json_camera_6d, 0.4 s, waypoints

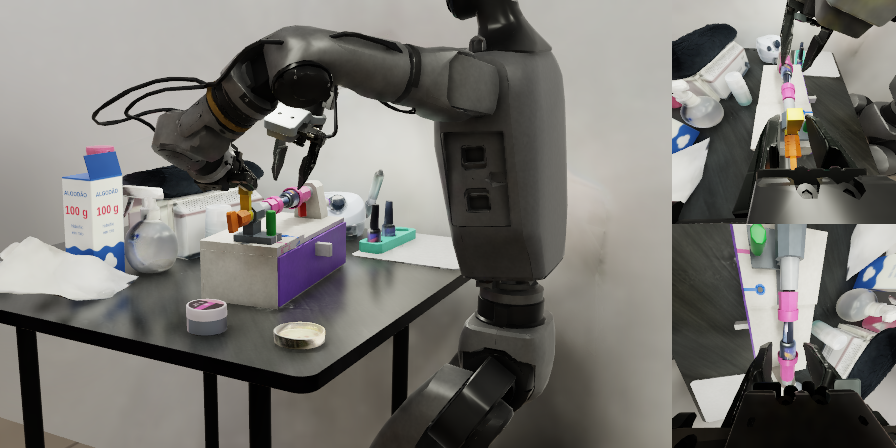R -70 -70 1182, -27 92 30, -89 -35 28, 36. L -127 -54 1075, 33 28 90, 93 9 -36, 26. Camera 340, 1 -98 -21
{"right": {"position": [-0.070, -0.070, 1.182], "rotation": [-0.360, 0.193, -0.913, -0.894, -0.350, 0.279], "gripper": 0.036}, "left": {"position": [-0.127, -0.054, 1.075], "rotation": [0.178, -0.957, 0.229, 0.927, 0.085, -0.365], "gripper": 0.026}}

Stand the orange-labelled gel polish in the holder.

{"right": {"position": [-0.082, -0.036, 1.193], "rotation": [-0.358, 0.192, -0.914, -0.897, -0.344, 0.278], "gripper": 0.036}, "left": {"position": [-0.125, -0.057, 1.076], "rotation": [0.187, -0.955, 0.228, 0.927, 0.095, -0.363], "gripper": 0.022}}
